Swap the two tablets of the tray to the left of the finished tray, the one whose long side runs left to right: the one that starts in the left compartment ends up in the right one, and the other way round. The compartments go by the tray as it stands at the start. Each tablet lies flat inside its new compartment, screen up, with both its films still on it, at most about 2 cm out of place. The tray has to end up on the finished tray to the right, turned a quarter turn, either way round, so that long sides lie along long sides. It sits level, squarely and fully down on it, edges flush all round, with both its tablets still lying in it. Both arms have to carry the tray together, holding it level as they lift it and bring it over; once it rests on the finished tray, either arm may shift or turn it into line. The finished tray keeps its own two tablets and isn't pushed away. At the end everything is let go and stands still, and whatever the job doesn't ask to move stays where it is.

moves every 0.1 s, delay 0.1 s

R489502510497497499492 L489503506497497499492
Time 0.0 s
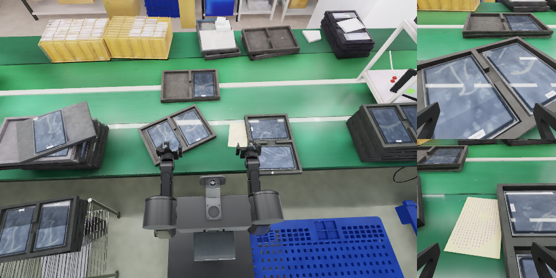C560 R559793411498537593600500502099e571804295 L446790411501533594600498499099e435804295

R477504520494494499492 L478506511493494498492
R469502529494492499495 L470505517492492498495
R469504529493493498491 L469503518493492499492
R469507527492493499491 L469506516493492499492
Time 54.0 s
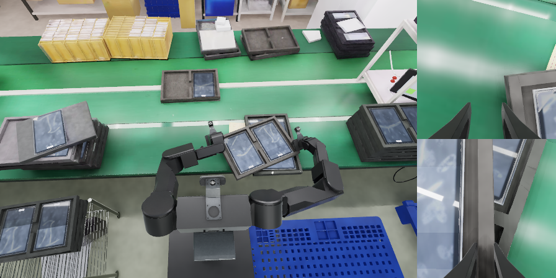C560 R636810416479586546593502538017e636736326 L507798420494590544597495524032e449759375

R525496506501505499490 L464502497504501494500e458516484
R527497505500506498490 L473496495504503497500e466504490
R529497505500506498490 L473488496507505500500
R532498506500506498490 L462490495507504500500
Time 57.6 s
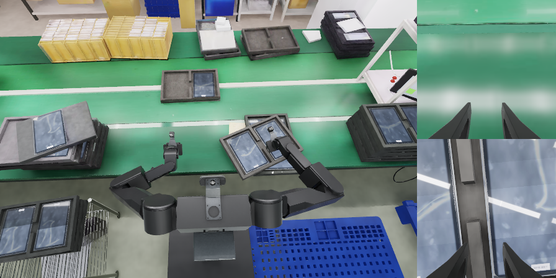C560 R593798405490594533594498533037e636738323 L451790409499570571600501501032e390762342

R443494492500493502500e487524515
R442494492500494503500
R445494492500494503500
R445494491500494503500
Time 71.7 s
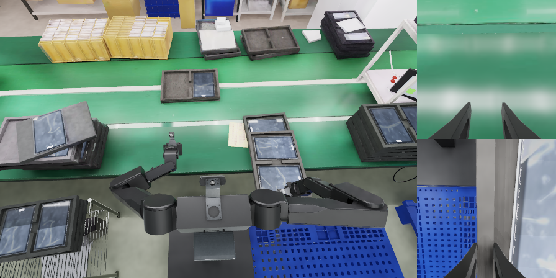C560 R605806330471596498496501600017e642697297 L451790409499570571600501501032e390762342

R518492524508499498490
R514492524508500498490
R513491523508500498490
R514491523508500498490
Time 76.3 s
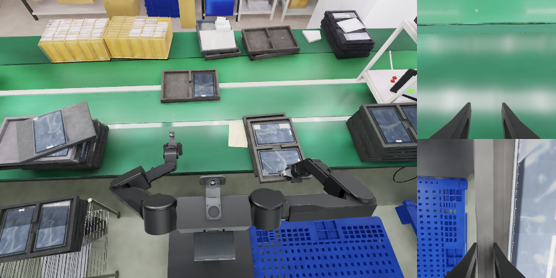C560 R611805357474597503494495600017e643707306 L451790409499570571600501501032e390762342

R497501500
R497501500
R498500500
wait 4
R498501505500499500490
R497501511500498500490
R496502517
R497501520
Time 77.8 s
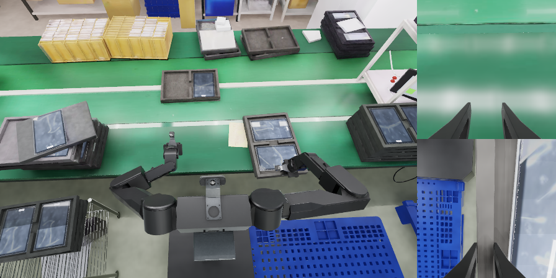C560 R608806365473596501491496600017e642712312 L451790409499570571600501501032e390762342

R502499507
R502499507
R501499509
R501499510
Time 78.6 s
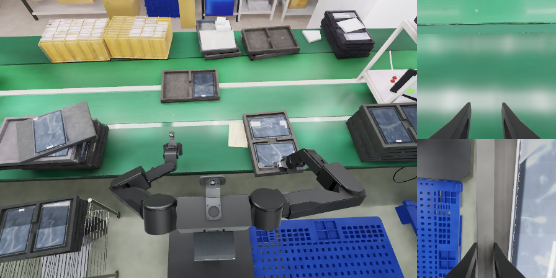C560 R607806369473596501491497600017e642714316 L451790409499570571600501501032e390762342

R503499501
R503499501
R503499501
R502499501
R502499501
R502499501
R502499501
R502499500
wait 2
R501500497
R502500493500501500490
R503500489
R504501485
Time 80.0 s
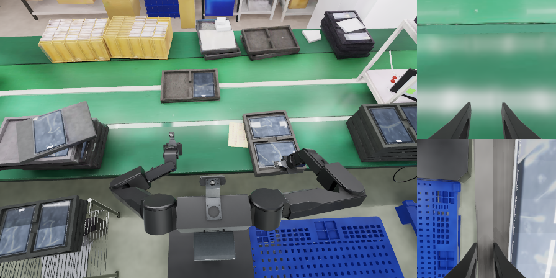C560 R607805370473596503492495600017e642714315 L451790409499570571600501501032e390762342

R503503485
R503504488
R503505492497501499490
R502505493497501499490
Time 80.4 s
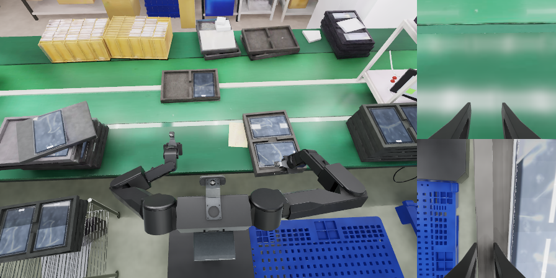C560 R607805370472596504493493599017e642713314 L451790409499570571600501501032e390762342

R501505495497500499490
R500505498497500500490
R502505498
R502505498
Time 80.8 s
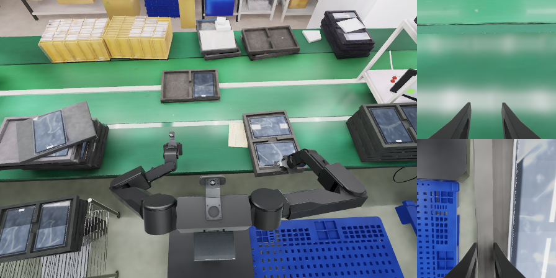C560 R607805370473596504493494600017e642713315 L451790409499570571600501501032e390762342

R502504498
R502504497
R502504497
R502504497
R502504497
R501503497
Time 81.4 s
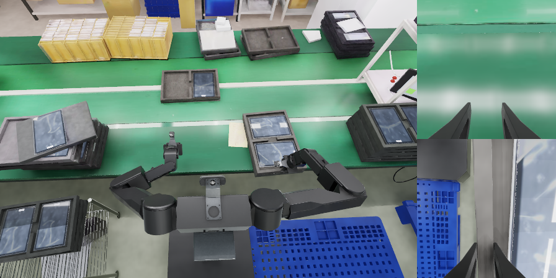C560 R608805371473596503493495600017e642714315 L451790409499570571600501501032e390762342

R501503497
R501502497
R501502497
R501502497
R501502497
R501501497
R501501497
R500501498
R499501498
R500501498
R500501498
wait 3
R500500491
R501500483
R502499475
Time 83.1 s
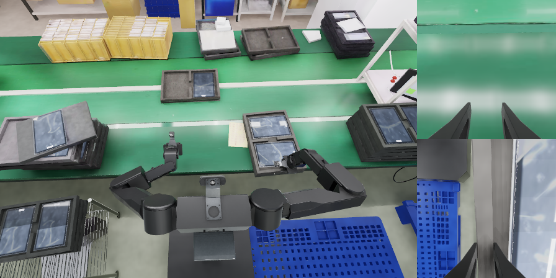C560 R608806370473596503494495600017e642714315 L451790409499570571600501501032e390762342

R503497470
R500498479
R498498489
R497498495
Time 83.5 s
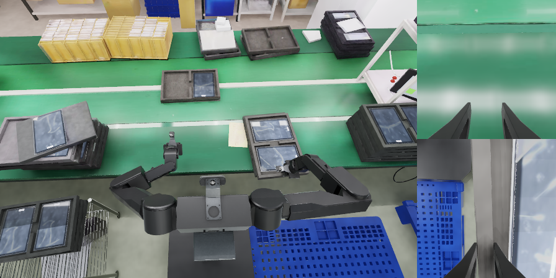C560 R609806363473596503495495600017e643711311 L451790409499570571600501501032e390762342

R497498501
R496498506
R496499505
R496498509
R496496512
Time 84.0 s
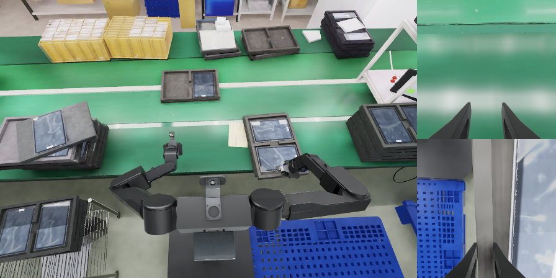C560 R609807363474596501494497600017e642711311 L451790409499570571600501501032e390762342

R496496515
R497494515503499501490
R496493517504500501490
R496493520504500500490
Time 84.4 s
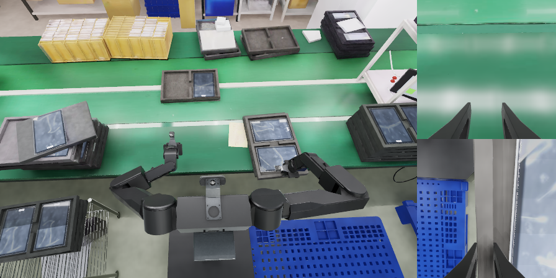C560 R609807363473596498493500600017e642713313 L451790409499570571600501501032e390762342

R496493522505500500490
R495492523505500501490
R496491519505500501490
R496490517505500501490
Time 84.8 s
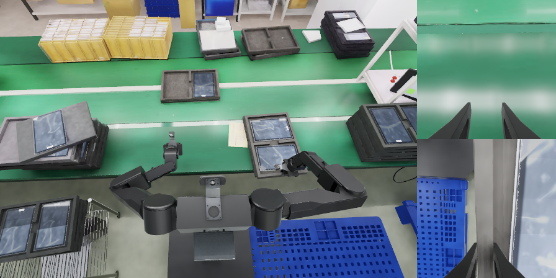C560 R609808366475597498493501600017e642714315 L451790409499570571600501501032e390762342

R496490516505500501490
R497490516505500501490
R496490516505500501490
R497492514505500501490
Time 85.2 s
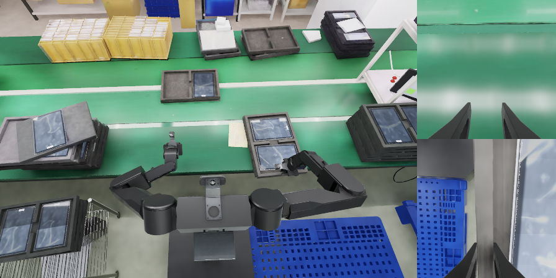C560 R609808367475597498493500600017e642714315 L451790409499570571600501501032e390762342

R497494509503500501490
R499497504
R499499502
hold
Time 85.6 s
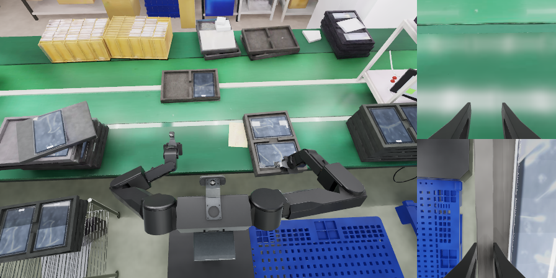C560 R608806369474597502493497600017e642714315 L451790409499570571600501501032e390762342

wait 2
R498504501499499500490
R497508501497499499490
R497507500
R498504498
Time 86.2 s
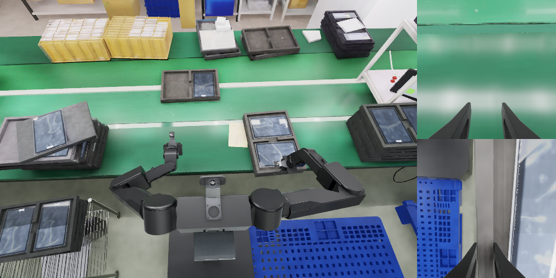C560 R608807371475597501492497600017e642715317 L451790409499570571600501501032e390762342

R500502495498500500526
R500502495498500500526
R500503494498500500523
R501510485495500499505
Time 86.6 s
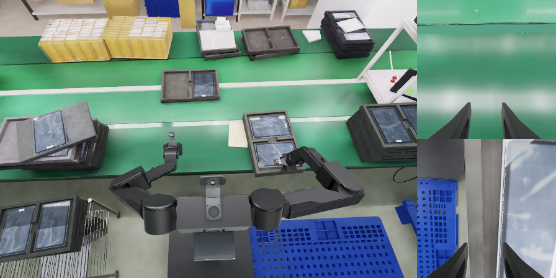C560 R607805374474597504493494600039e641715317 L451790409499570571600501501032e390762342

R501509486496500499500
R501507488497499500500
R502505491
R503484494
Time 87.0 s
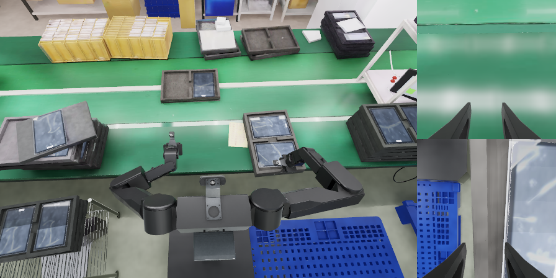C560 R607806372473596502493496600041e641715317 L451790409499570571600501501032e390762342

R502464493
R508454489502508500500
R515456485504515499500
R522466473502516498500
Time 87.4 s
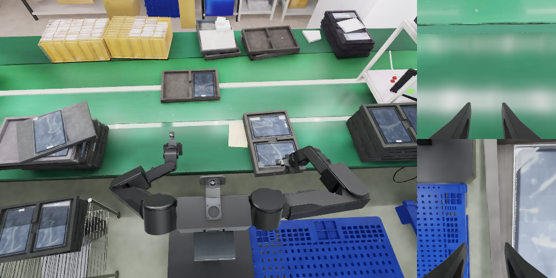C560 R609796366474597500501500600041e642710310 L451790409499570571600501501032e390762342

R520469472502517500500
R511480484502510500500
R504491494
R495498503
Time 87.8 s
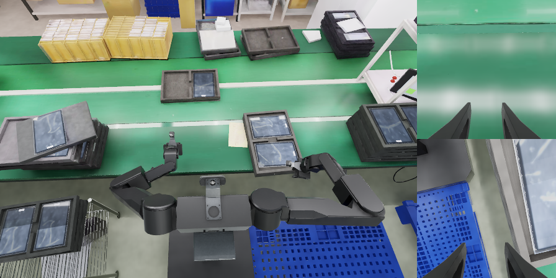C560 R617786357476597506520499598041e642700295 L451790409499570571600501501032e390762342

R494498504
R495498503
R497498503
R499498502
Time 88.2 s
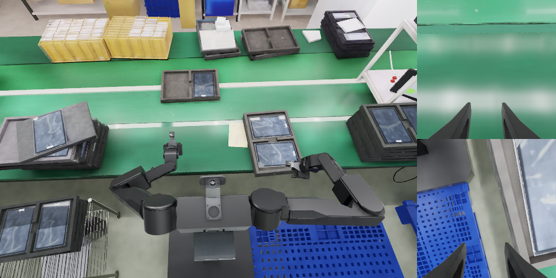C560 R616786358475597506519499598041e642700295 L451790409499570571600501501032e390762342

R499499502
hold
hold
hold
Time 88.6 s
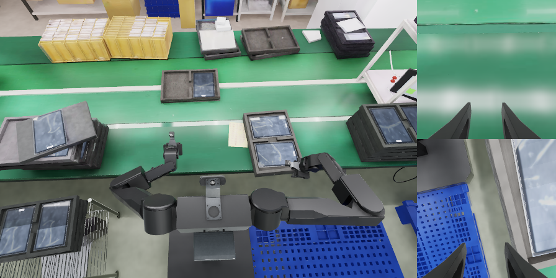C560 R615786358475597506519499598041e642700296 L451790409499570571600501501032e390762342

hold
hold
hold
hold
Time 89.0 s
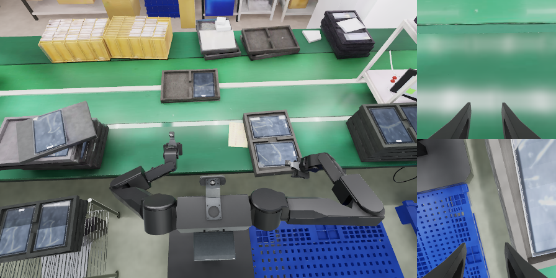C560 R615786358475597506519498598041e642700296 L451790409499570571600501501032e390762342

hold
hold
hold
hold
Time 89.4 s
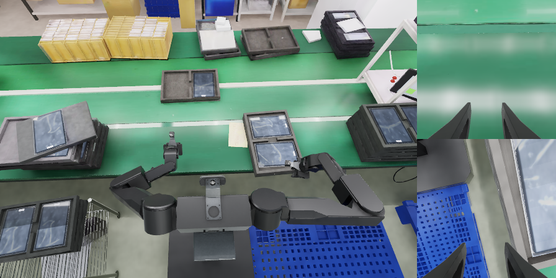C560 R615786358475597506519498598041e642700296 L451790409499570571600501501032e390762342

done
